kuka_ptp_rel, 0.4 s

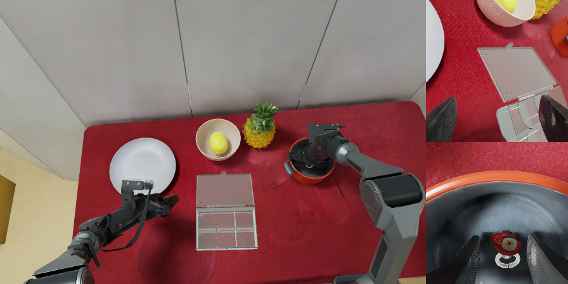R joints 7 119 -70 -9 32 18, 417 -278 26, 23 -3 -97, -8 -100 1, 40. L joints 9 90 -25 83 -46 -81, 294 185 130, 49 -64 -59, -31 -76 57, 71. Camera 7 54 1024, 45 -2 -89, -9 -100 -2

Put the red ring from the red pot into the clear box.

R: PTP_REL {A1 -0.01, A2 0.63, A3 0.11, A4 -0.20, A5 -0.75, A6 0.23}
R: GRIP(41.4)
L: GRIP(71.6)
